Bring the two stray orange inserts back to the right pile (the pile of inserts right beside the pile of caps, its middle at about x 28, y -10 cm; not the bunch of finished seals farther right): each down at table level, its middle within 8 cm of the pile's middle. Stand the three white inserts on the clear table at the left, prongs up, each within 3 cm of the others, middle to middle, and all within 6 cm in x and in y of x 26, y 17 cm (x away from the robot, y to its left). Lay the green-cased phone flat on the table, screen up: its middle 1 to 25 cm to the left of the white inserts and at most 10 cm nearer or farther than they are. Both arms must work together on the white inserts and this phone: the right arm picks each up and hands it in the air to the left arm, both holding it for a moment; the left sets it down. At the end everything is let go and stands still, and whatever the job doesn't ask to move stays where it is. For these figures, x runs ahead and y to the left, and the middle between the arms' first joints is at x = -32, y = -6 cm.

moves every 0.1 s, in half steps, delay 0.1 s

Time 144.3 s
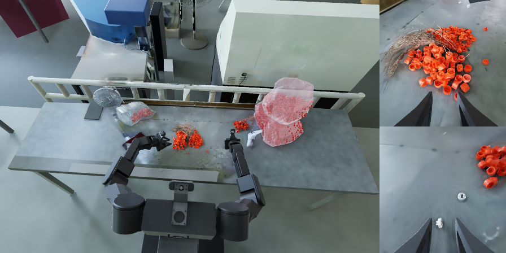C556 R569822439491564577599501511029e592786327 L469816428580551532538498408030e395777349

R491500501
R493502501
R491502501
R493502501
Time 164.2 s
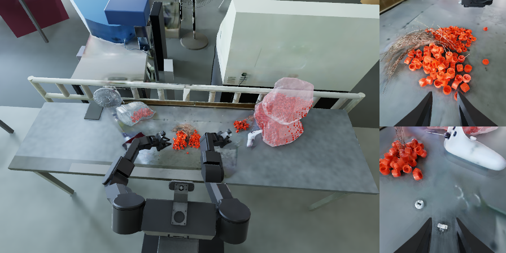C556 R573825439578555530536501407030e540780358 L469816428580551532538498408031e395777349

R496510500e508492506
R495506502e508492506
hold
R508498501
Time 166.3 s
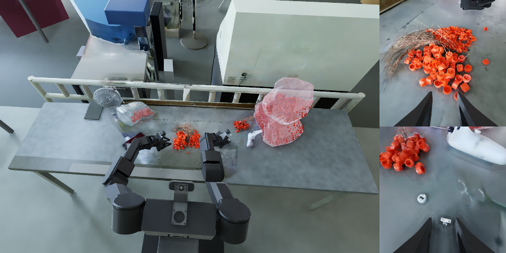C556 R571827440577556531537501407030e541778359 L469816428580551532538498408031e395777349

R510498498
R504498500
hold
hold
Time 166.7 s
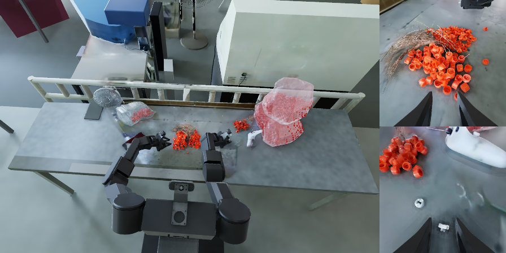C556 R573827440577555531536501407030e542778359 L469816428580551532538498408031e395777349

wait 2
R496500500
R496500500
R496500500
R496500500
R497498503
R497498501502500501477
R497500501499500502477
R500498500500500500488
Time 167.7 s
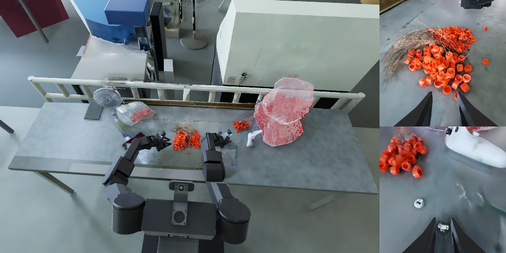C556 R573827440578555530536501407014e542778359 L469816428580551532538498408031e395777349

hold
hold
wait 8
R497484492
R493464486
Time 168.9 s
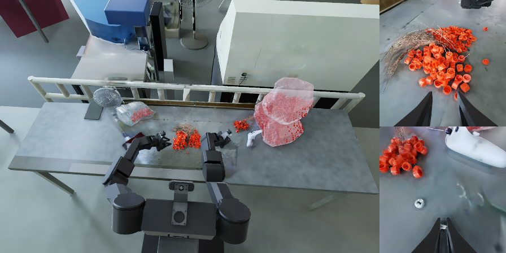C556 R573827440577556530536501407008e542779359 L469816428580551532538498408031e395777349

R495468491495492507500
R496478500487482516500
R514476497482480512500
R524480489481482509500
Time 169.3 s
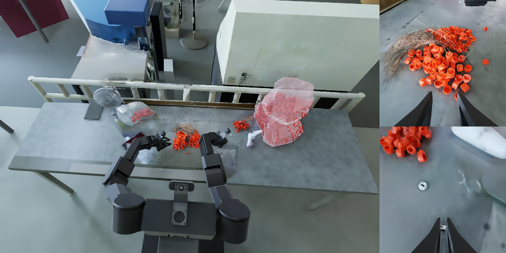C556 R568824437566569530544496410008e546782356 L469816428580551532538498408031e395777349

R511488485479482513500
R502488486480480515500
R504488485480480515500
R507488483480480515500
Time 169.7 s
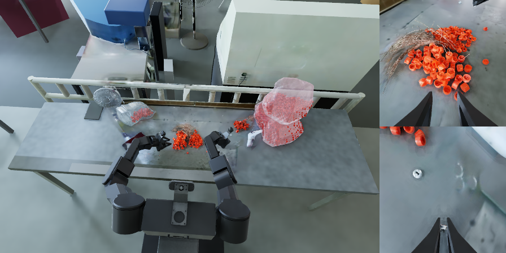C556 R567824433552582524556488418008e559781354 L469816428580551532538498408031e395777349

R508490482480480515500
R504492480480480515500
R504494480479482517500
R502494481479482519500
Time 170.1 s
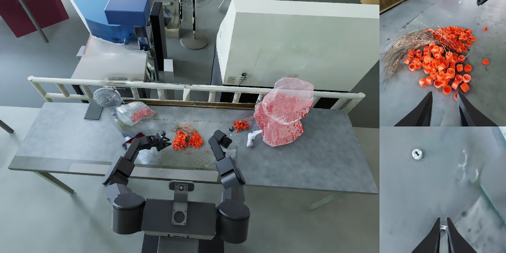C556 R565824428537592516570484430008e570779353 L469816428580551532538498408031e395777349

R504494480477482518500
R511486485478482515500e573414532
R529466499485480504500
R507482490480482515500
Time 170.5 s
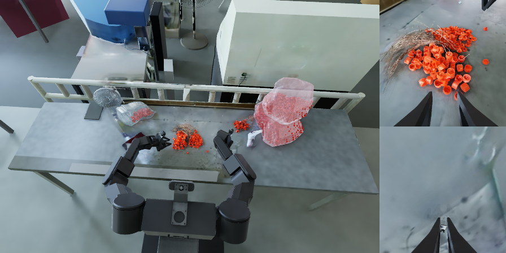C556 R563825423519598502581485443008e580769355 L469816428580551532538498408031e395777349

R500488485478480517500
R508486486478480515500
R517480492482482516500
R516486489480484515500
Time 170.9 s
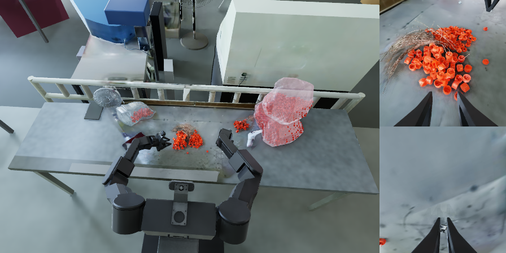C556 R559825418504599486591491459008e586760359 L469816428580551532538498408031e395777349

R518492488478486515500
R524494495477486512500
R528496497481490509500
R531498498487496505500
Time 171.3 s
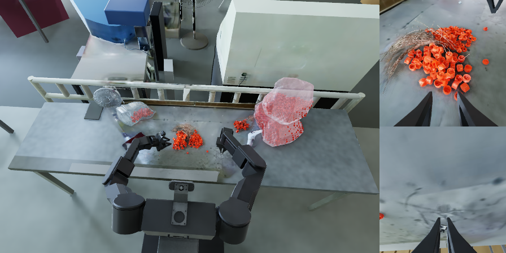C556 R556825414492595469597500475008e587751362 L469816428580551532538498408031e395777349

R524500500492500503500
R524502504
R520504509e495474511
R514506508e492472514
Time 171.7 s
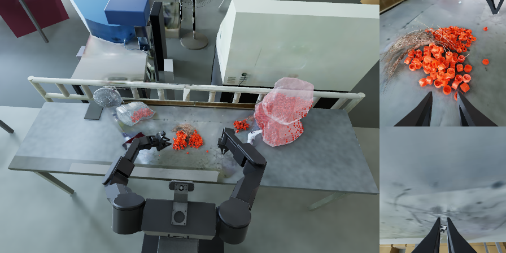C556 R557826412489592463597502477008e586748364 L469816428580551532538498408031e395777349

R525506508501502492500
R515502511
R511500509
R511498509e498486506
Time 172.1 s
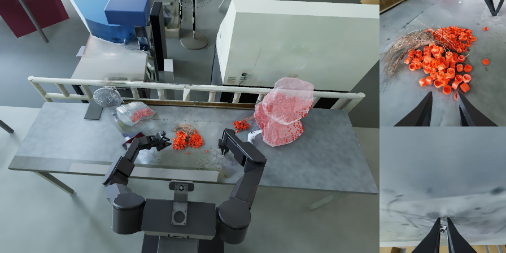C556 R558828412491592463597501477008e585746365 L469816428580551532538498408031e395777349

R513496510e498486506
R512498507
R511496509
R506496507
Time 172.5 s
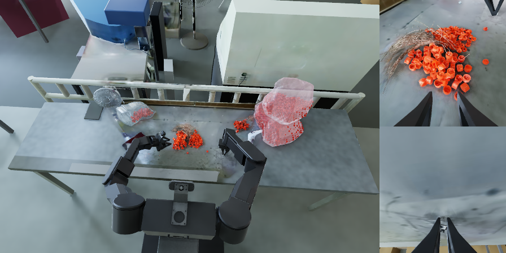C556 R559828412491593463597500477008e584745366 L469816428580551532538498408031e395777349

R504498506
R505498504
R503498503
hold
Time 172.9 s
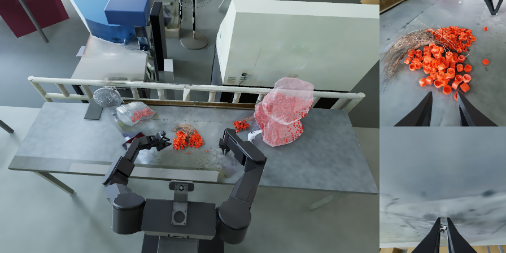C556 R560828412491593464597500476008e584744366 L469816428580551532538498408031e395777349

hold
hold
hold
hold
R497500501500498500525
